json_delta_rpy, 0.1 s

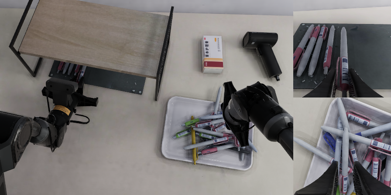R 344 -215 95, 20 -7 -98, -95 -25 -18, 19. L 459 228 35, 91 -15 -39, -17 -99 -1, 14. Camera 81 0 877, 37 2 -93, 5 -100 0

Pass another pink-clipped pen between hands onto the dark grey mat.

{"right": {"grip": 0.20}, "left": {"grip": 0.00}}
